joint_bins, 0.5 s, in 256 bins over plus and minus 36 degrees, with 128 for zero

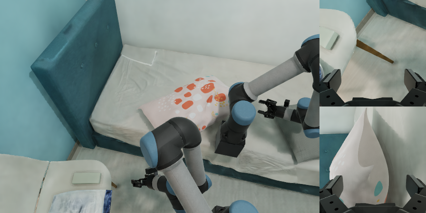R joints -355 -55 127 -92 -63 -80, -173 -511 545, 87 -38 -30, -28 12 -95, 85. L joints -221 -33 145 -247 -71 22, 477 121 508, 71 -18 -67, -62 -62 -48, 85. Camera 275 479 1679, 14 -59 -80, -97 -23 0

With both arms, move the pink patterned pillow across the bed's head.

128 128 128 128 128 128 255 129 120 136 134 110 116 254
